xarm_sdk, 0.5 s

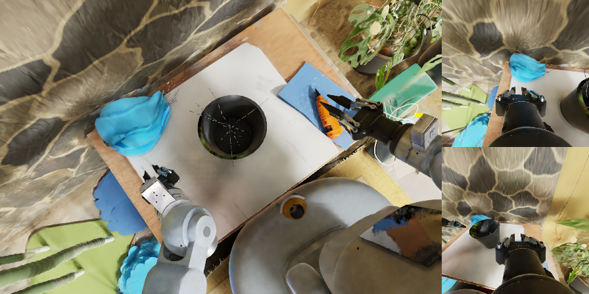R 326 -155 192, 83 24 -51, 26 -97 -3, 21. L 422 274 70, 60 10 -79, 17 -99 1, 21. Camera 244 174 1008, 14 -9 -99, -53 -85 0
right.set_servo_cartesian([325.6, -155.5, 191.8, -176.6, -59.4, 11.9])
right.set_gripper_position(175)
left.set_servo_cartesian([422.3, 274.0, 69.9, 179.3, -37.7, 10.2])
left.set_gripper_position(174)

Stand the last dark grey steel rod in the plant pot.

right.set_servo_cartesian([325.5, -155.5, 191.6, -176.6, -59.5, 11.9])
right.set_gripper_position(183)
left.set_servo_cartesian([421.0, 294.5, 16.5, 180.2, -31.7, 12.1])
left.set_gripper_position(183)
